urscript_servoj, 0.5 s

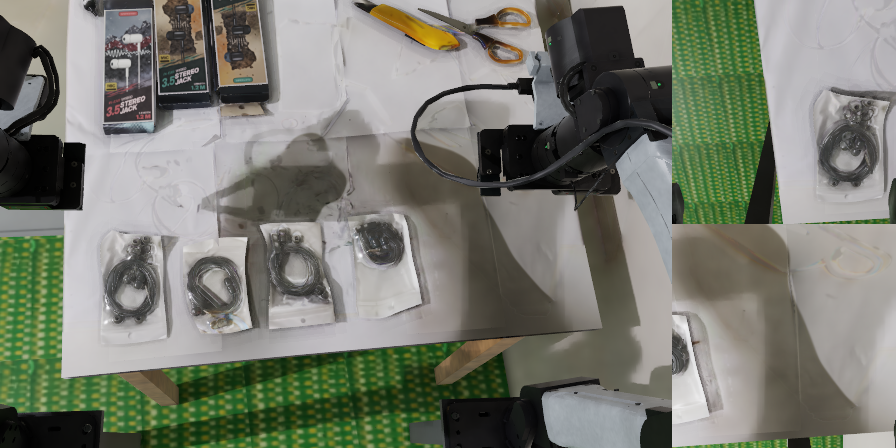R joints 7 82 76 -75 1 7, 270 -280 188, 17 1 -99, 1 -100 -1, 97. L joints -15 82 75 -76 -3 -15, 258 251 181, 14 2 -99, 0 -100 -3, 88. Camera 2 -5 849, 31 -9 -95, -3 -100 8
servoj([0.1221, 1.4264, 1.3249, -1.3049, 0.0124, 0.1140]) # right
rq_move(3) # right
servoj([-0.2641, 1.4263, 1.3069, -1.3209, -0.0607, -0.2542]) # left
rq_move(26) # left

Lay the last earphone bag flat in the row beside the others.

rq_move(2) # right
servoj([-0.2633, 1.4225, 1.3024, -1.3063, -0.0532, -0.2532]) # left
rq_move(24) # left
